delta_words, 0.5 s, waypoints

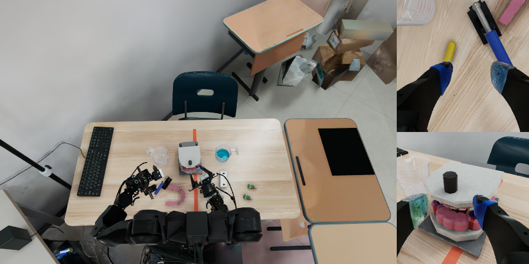R -3 1179 440, -52 3 86, 86 -1 52, 47. L -214 1184 376, 24 90 36, 47 22 -85, 42. Camera 1295, 1 87 49, 100 -1 0

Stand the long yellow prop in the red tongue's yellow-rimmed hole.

R left 3 down 1 near 3 tipaway 0 close 1 L left 48 down 56 away 37 tipnear 14 cw 10 tipleft 25 close 1
